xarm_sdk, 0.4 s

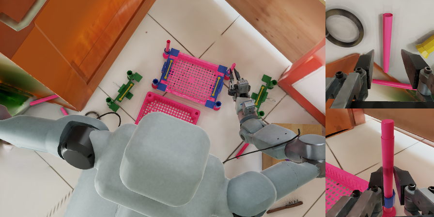R 506 -119 138, 79 50 -36, 54 -84 1, 15. L 35 414 74, 19 28 -94, -84 55 0, 37. Camera 1 -3 1792, 15 6 -99, 37 -93 0
right.set_servo_cartesian([505.8, -119.2, 137.7, 178.4, -68.9, 34.1])
right.set_gripper_position(127)
left.set_servo_cartesian([34.7, 413.6, 74.4, -179.8, 20.0, -123.2])
left.set_gripper_position(307)

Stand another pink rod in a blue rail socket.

right.set_servo_cartesian([505.0, -119.6, 131.1, 178.2, -68.8, 34.3])
right.set_gripper_position(0)
left.set_servo_cartesian([34.7, 413.6, 74.4, -179.7, 20.1, -123.1])
left.set_gripper_position(310)
